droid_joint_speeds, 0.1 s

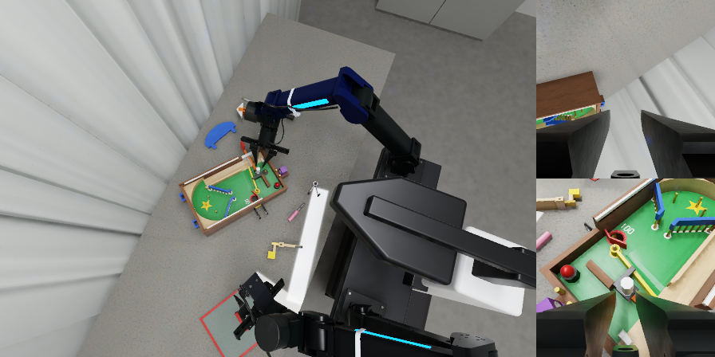R joints 4 141 102 -48 -43 87, 447 -82 83, -5 72 -69, 99 12 5, 21. L joints 18 67 30 -2 14 46, 326 313 218, 77 0 -64, 36 82 44, 30. Camera 303 190 962, 11 -26 -96, -92 -39 0

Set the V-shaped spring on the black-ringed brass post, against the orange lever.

[-0.01, -0.28, -0.20, -0.16, 0.17, -0.91, 0.75, 0.00, 0.00, 0.00, 0.00, 0.00, 0.00, 0.64]
